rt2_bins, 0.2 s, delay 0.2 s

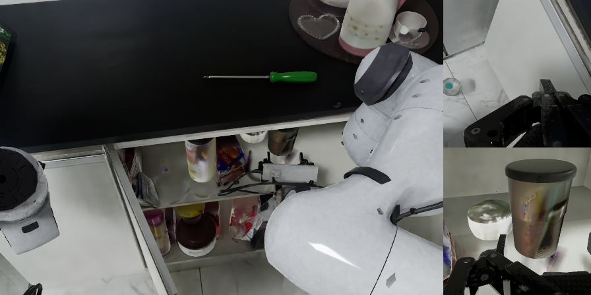R 530 -394 81, 92 -33 -21, -34 -94 0, 88. L 378 216 410, 52 20 -83, 74 -59 32, 0. Camera -122 -2 1096, 57 -18 -80, -31 -95 -1

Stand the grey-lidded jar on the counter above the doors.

0 143 123 125 128 128 128 0 128 128 128 128 128 128 255
